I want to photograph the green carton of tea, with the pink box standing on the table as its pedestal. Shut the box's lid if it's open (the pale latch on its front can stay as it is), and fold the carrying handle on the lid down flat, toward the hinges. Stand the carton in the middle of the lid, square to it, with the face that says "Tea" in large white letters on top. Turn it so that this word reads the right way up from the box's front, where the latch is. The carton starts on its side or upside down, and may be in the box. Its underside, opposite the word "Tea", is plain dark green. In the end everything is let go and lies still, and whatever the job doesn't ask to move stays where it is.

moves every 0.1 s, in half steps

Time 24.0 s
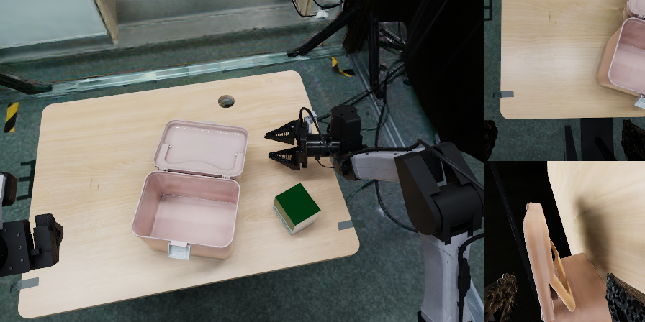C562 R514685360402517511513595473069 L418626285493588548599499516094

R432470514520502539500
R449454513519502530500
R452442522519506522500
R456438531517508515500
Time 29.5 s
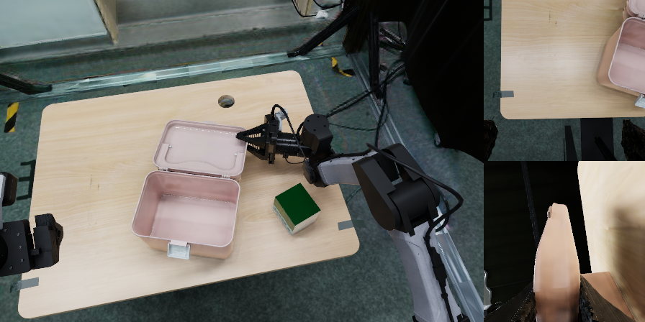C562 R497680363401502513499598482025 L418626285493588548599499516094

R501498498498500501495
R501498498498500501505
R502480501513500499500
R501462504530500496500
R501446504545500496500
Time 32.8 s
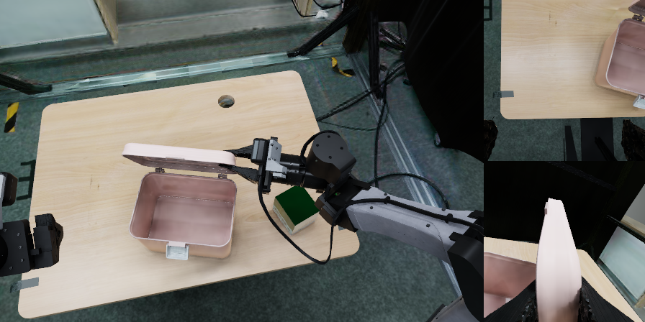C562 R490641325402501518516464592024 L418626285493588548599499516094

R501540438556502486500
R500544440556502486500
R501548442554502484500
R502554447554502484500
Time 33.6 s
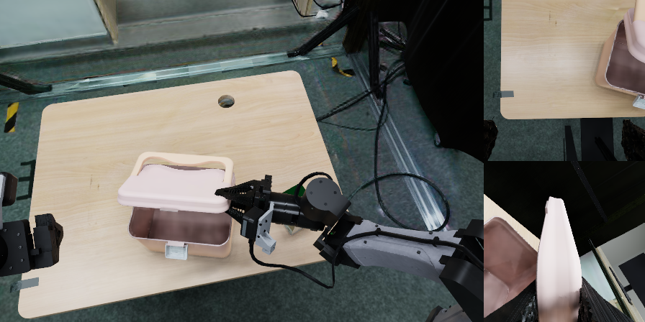C562 R487650309402500518510418556024 L418626285493588548599499516094

R507566473544504485500
R508562479537504487500
R510552488524506490500
R512548493519506491500
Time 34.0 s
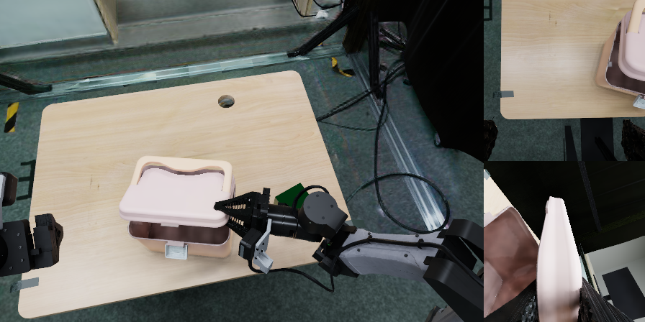C562 R487655305401500517507408539024 L418626285493588548599499516094

R512546495517506490500
R511546497515506490500
R511548497515506492500
R513548497515506492500
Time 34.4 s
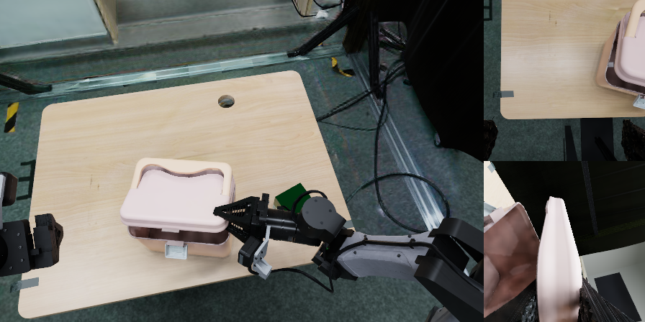C562 R487658304401500517505405530024 L418626285493588548599499516094

R513548497515506492500
R512540501508508492500
R512534503502508492500
R513530504498508493500
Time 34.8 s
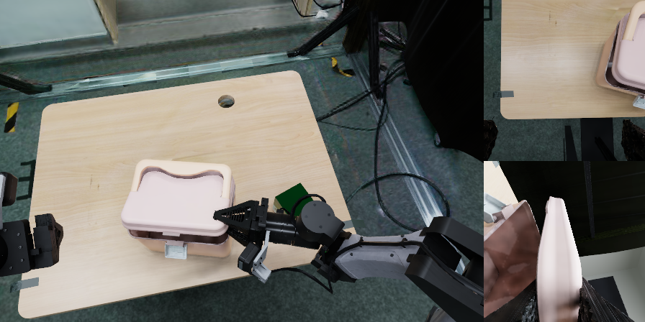C562 R486659303401500517504403524024 L418626285493588548599499516094

R513530506498508493500
R515530506496508493500
R515530506495506495500
R515530506495506495500
R515530506495506495500
R513530506495506495500
R513528506495506495500
R515528506495506495500
R515528506495506495500
R515528506495506495500
R513528506495506495500
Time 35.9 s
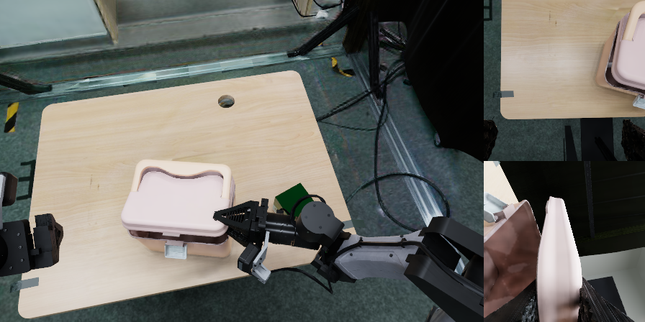C562 R486660303401500517504403523024 L418626285493588548599499516094

R513528506495506495500
R512526503495506495500
R511526505493506494500
R511526505493506494500
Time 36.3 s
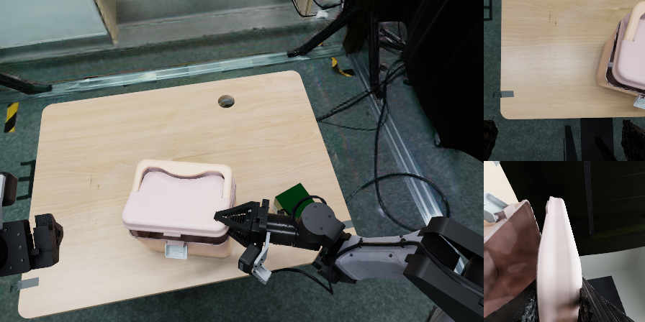C562 R487660303401499517505403523024 L418626285493588548599499516094

R510526507493506494500
R511526505493506494500
R510526507495506495500
R511526505495506495500
R510526507493506494500
R510526507493506494500
R510524507493506494500
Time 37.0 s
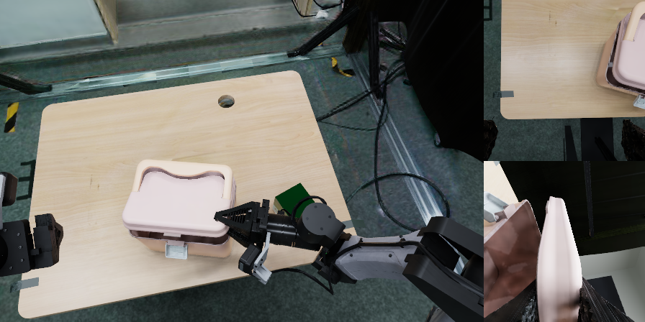C562 R487660303401499517505403523024 L418626285493588548599499516094

R509524505493506494516
R509524505493506494516
R509522505495504495511
R508516502
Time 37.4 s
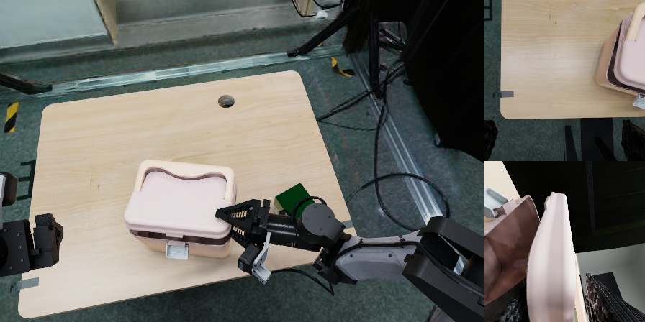C562 R487661304402500519504403523039 L418626285493588548599499516094

R506516500
R506516500495500496500
R535516493495500496500
R565516489495500496500
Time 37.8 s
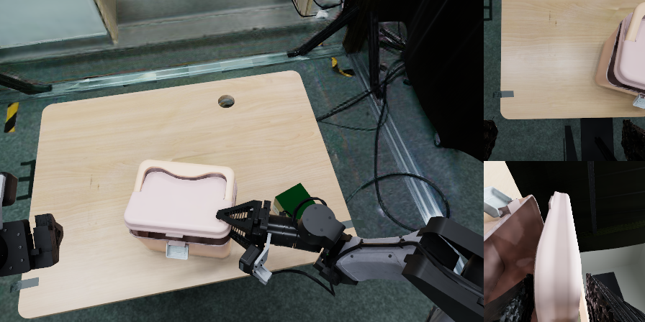C562 R488662303402501520503403523039 L418626285493588548599499516094

R587504487493500496500
R594468489493498502500
R564438501480496499500
R535426510462494494500
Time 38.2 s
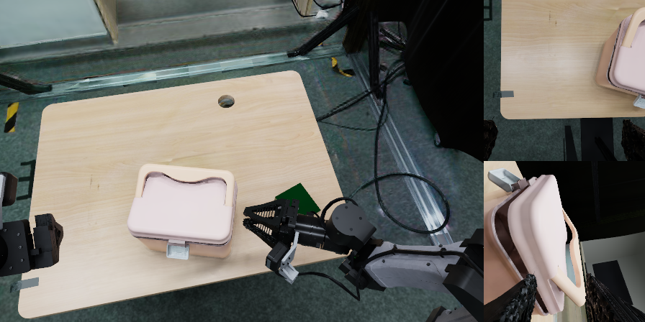C562 R502660305403506525502404528040 L418626285493588548599499516094

R512426518447494488500
R501432525438496483500
R495448532431498479500
R493460533428498476500
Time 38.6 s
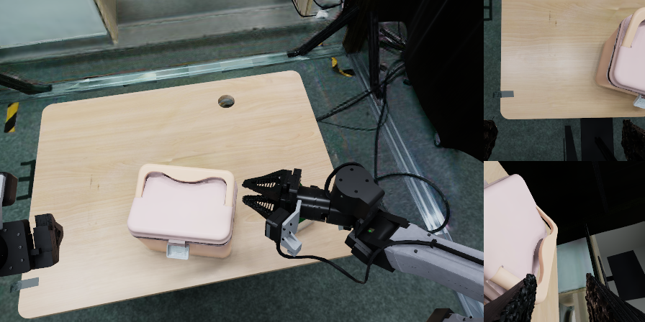C562 R500645313404514525499411545040 L418626285493588548599499516094

R478480535439496479500
R465498538450496484500
R468524524460494487500
R462542525468494489500
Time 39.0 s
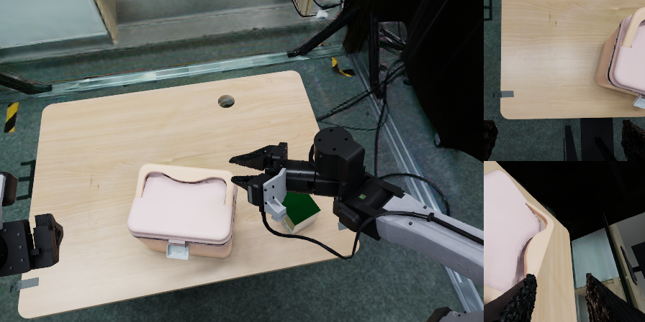C562 R495643321406525523493420560040 L418626285493588548599499516094

R455530529478494496500
R458534526487494503500
R470548517490494506500
R485554502494494507500
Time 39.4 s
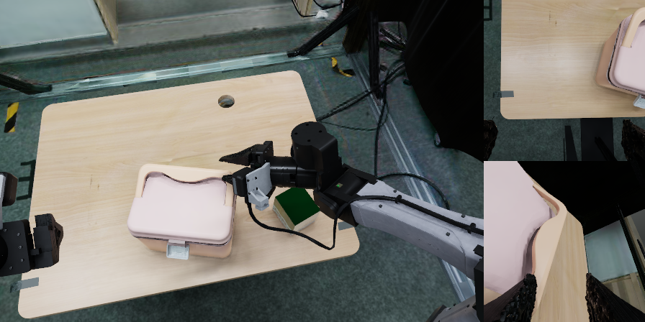C562 R490652326407531522490425565040 L418626285493588548599499516094

R491546495497494510500
R494542490497494510500
R497522489497494510500
R495514488497494510500
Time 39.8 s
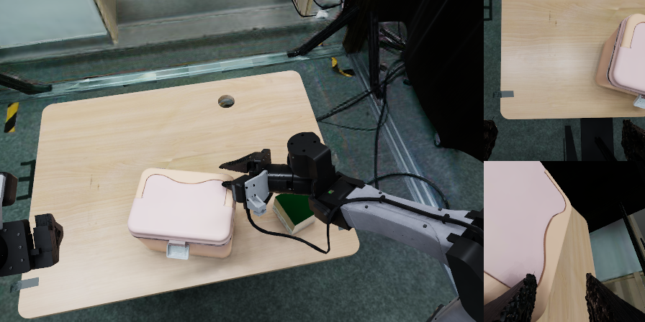C562 R490660327407530522490424565040 L418626285493588548599499516094

R495512488497494510500
R497520489496494507500
R497524487494494507500
R498530485491494504500
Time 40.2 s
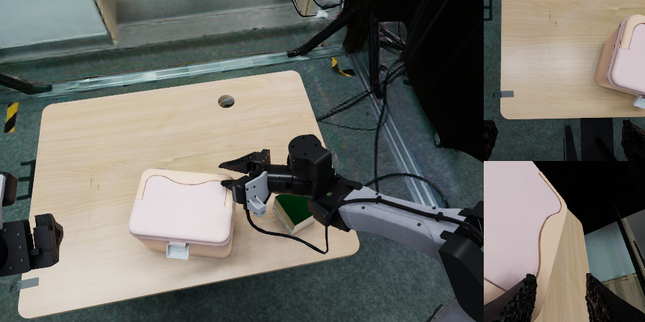C562 R489660327406527523493422562040 L418626285493588548599499516094

R500536484489494501500
R500542484487494501500
R501548482486494498500
R503548482484494498500
